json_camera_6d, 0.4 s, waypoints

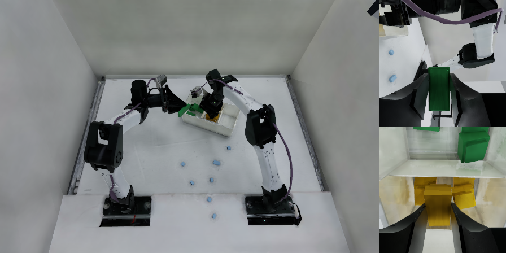R 113 -64 1081, -33 42 85, 35 -78 52, 31. L -29 -92 903, 98 -12 16, 10 -40 -91, 31. Camera 963, 0 -52 -86
{"right": {"position": [0.113, -0.064, 1.081], "rotation": [-0.879, -0.463, -0.109, 0.348, -0.782, 0.517], "gripper": 0.031}, "left": {"position": [-0.029, -0.092, 0.903], "rotation": [-0.175, -0.910, 0.377, 0.097, -0.397, -0.913], "gripper": 0.031}}

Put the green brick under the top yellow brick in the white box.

{"right": {"position": [0.105, -0.061, 1.086], "rotation": [-0.874, -0.474, -0.112, 0.353, -0.775, 0.525], "gripper": 0.000}, "left": {"position": [-0.029, -0.091, 0.904], "rotation": [-0.175, -0.908, 0.381, 0.098, -0.402, -0.911], "gripper": 0.000}}
